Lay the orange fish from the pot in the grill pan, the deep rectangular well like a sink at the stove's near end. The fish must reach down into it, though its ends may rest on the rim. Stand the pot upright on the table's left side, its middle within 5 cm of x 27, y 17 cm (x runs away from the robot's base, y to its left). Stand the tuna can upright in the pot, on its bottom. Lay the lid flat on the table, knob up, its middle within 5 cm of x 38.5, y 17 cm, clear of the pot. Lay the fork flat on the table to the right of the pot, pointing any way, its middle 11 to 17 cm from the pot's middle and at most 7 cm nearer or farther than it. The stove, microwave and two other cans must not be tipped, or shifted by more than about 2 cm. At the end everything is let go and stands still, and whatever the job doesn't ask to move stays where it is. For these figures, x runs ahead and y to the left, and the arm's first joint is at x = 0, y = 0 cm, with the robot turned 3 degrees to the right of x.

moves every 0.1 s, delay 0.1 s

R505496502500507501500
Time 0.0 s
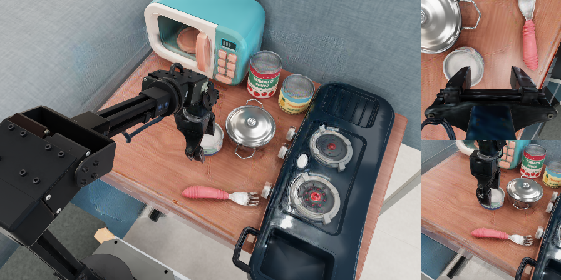C559 R498637327507600502470504405051

R510488505500513501500
R518488511500525501494
R524492513500535502494
R530497514500542503492
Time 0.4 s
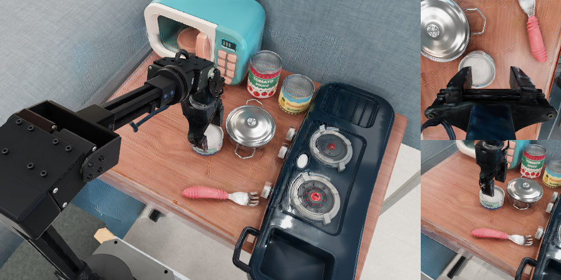C559 R502633331508600502449506414048

R532499515500544503495
R532501515500544503492
R531503514500543503495
R528505512500536503494
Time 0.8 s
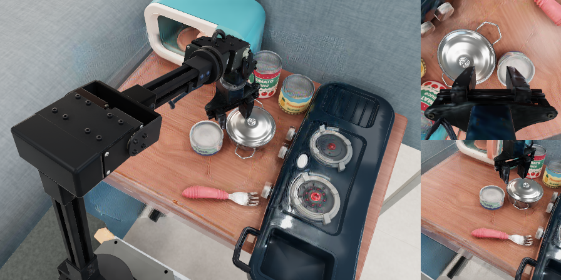C559 R513632339505600501408505460038

R523507509500530502500
R516511505500519501500
R510513502501510501500
R505508500501505501500
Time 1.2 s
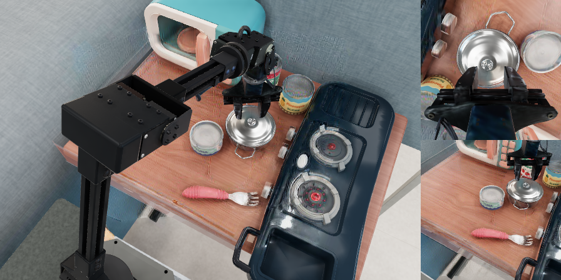C559 R520636343503600500400503494033

R503501498
R503498499
R503498499
R503497499
R502497499
R502497499
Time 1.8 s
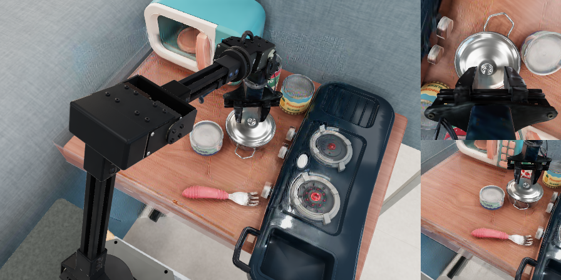C559 R520638342501600499400501497033

R502498499
R501498500
hold
hold
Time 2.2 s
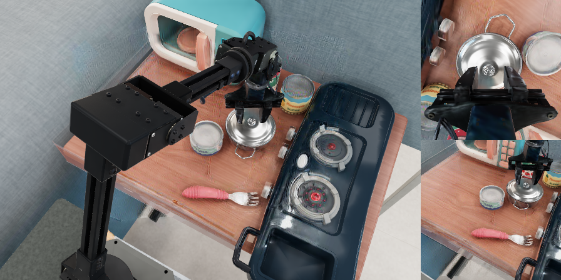C559 R521638342501600499400501497033

hold
R500505498
R500511496
R500511497
R499511497
R500507498499500501466
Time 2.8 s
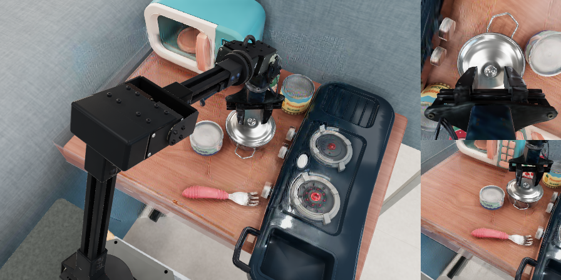C559 R521639342503600501400503498033

R499506498498499502466
R499504498499499501480
R498504498499500501484
R498504498498500501484
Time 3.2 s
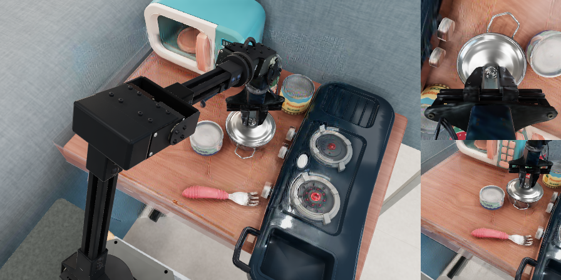C559 R522640342503600501400503498017

R499503498499500501484
R500495499
R500486500
R501483501
R501482501
R501487501
R500493501
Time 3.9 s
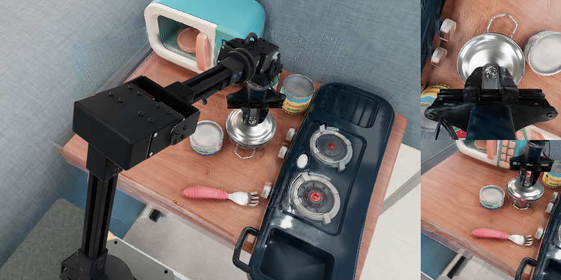C559 R522638342501600499400501498017

R500494500
R500494500
R500494500
R500495500
R500496501
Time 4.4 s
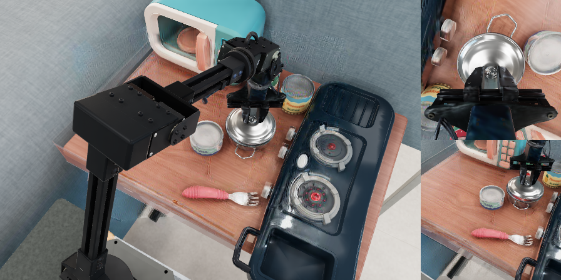C559 R521638342501600499400501498017

R500496501
R499498500
hold
hold
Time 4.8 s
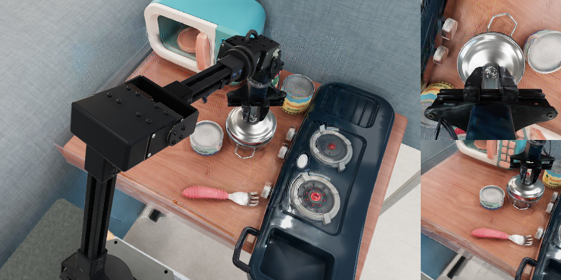C559 R522637342501600500400501498017

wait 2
R489500506500499500490
R478501512499498500490
R464498524
R451498535501497500490
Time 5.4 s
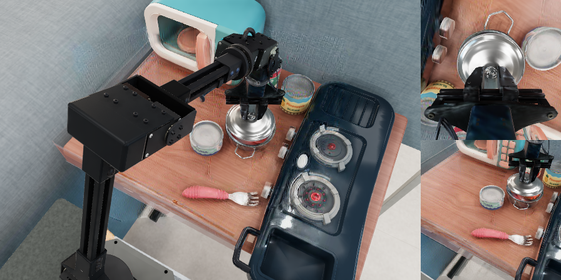C559 R519636344502600500400502501017

R440501541500495500490
R436504542499495500490
R434506542499495500490
R433508542499495500490
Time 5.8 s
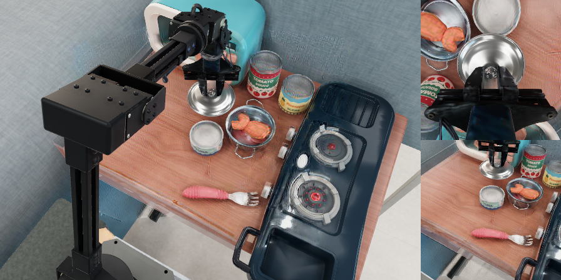C559 R499634357502600502400502502017

R436518538498495500490
R439523536498494500490
R454530525498495500490
R468536516499496500490
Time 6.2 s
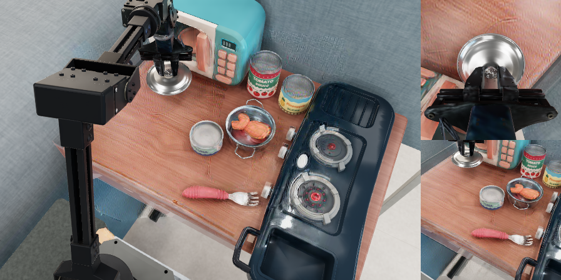C559 R478638371501600503400501500017

R484534506
R493528500498498499490
R495517498498499500514
R496510499499499500514
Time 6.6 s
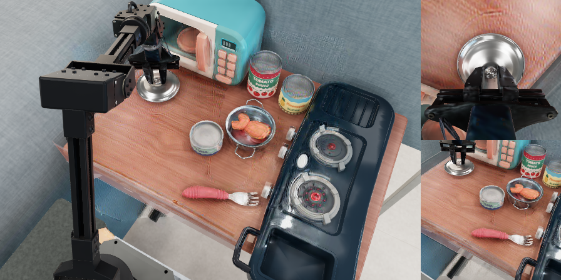C559 R473647373500600500400500499017

R496507501500499499511
R496506501
R496506500
R496506500
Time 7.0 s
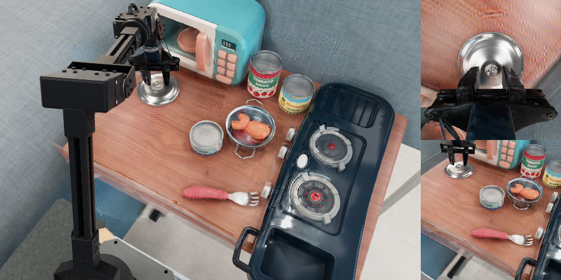C559 R473647373501600500400501499029

R496505500
R498503500
hold
hold
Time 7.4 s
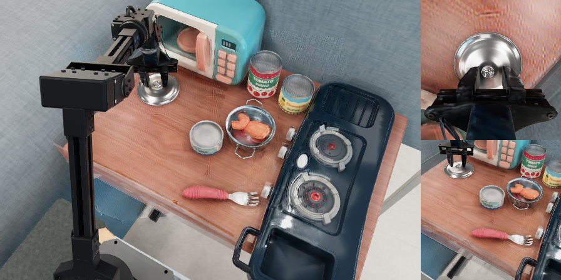C559 R472649373501600500400501498029

hold
R500488501
R500475503502500500500
R515468492501494500500
R530466480500488501500
R547468471501480500508
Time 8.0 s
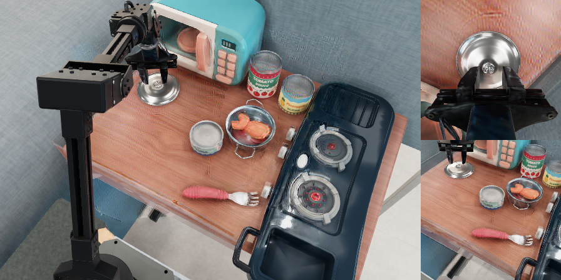C559 R473642371501600500401501485029

R561476464502476500508
R568485459501476500509
R569489458502476499505
R567494458502476499508
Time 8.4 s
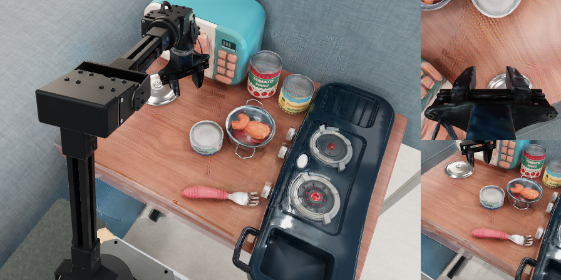C559 R493638359501600499414500448040

R566495458501476499506
R558501462500481500507
R550506467500484501500
R534510476501491501500
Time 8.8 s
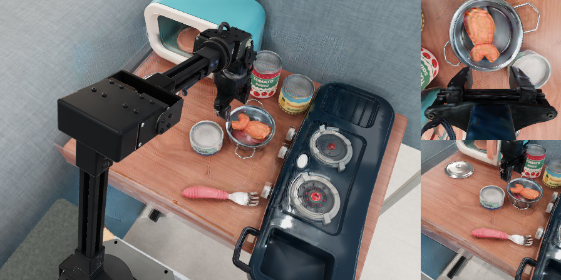C559 R514638347502600499441500419049

R521512485501498501500
R510508492
R503504495
R502501498
